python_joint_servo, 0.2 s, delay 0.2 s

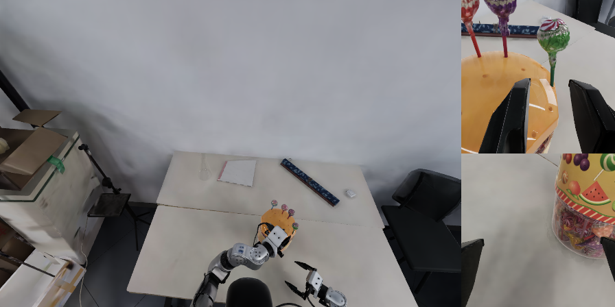R joints 12 -43 -27 -12 35 3 71, 213 -199 109, 55 80 -24, 83 -55 8, 81. L joints -81 1 -21 -10 -79 69 54, 304 -149 257, 64 -73 -24, -75 -66 0, 25. Camera -57 64 1064, 69 2 -72, 6 -100 3
right.servo_j([0.207, -0.742, -0.470, -0.203, 0.610, 0.048, 1.236])
right.gripper.move(0.081)
left.servo_j([-1.422, 0.012, -0.369, -0.172, -1.378, 1.210, 0.941])
left.gripper.move(0.025)

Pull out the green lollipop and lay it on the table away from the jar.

left.servo_j([-1.435, 0.008, -0.372, -0.165, -1.369, 1.207, 0.936])
left.gripper.move(0.024)
